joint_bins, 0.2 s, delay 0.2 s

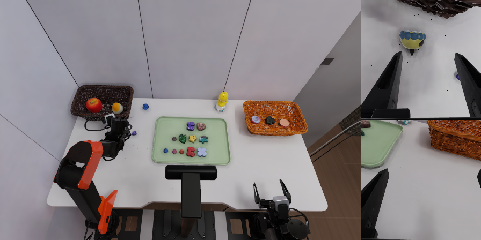R joints -1 2 -2 2 5 -11, 127 -319 125, 100 7 -6, 8 -98 19, 94. L joints -11 99 -41 -18 23 -25, 394 328 62, 72 26 -65, 40 -92 7, 57. Camera -111 29 900, 56 0 -83, 2 -100 2

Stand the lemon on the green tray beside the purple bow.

128 128 128 128 128 128 255 131 131 142 99 128 140 159
